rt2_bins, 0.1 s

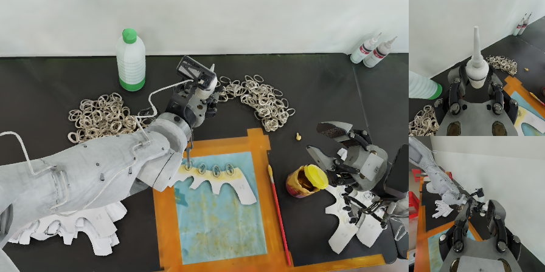R 339 -81 357, 50 85 12, 84 -52 17, 39. L 531 60 165, 81 -52 -29, -54 -84 0, 42. Camera 149 193 885, 33 -16 -93, -4 -99 15

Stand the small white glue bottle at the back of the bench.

0 130 131 127 128 128 128 171 135 129 122 129 127 132 208
